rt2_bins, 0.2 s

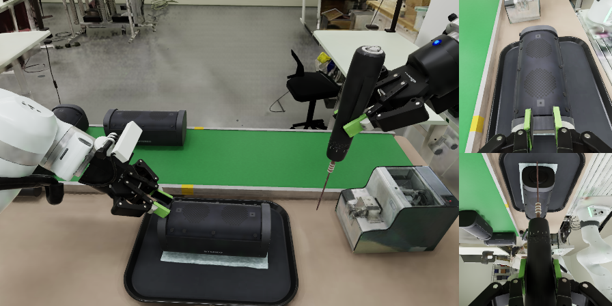R 354 -193 325, 0 77 -64, -100 0 0, 37. L 368 125 115, -6 -78 -63, -100 7 0, 30. Camera -51 -4 576, 79 -1 -62, 0 -100 1

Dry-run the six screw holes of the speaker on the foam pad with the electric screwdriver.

0 122 150 128 128 128 128 255 128 128 128 128 128 128 167
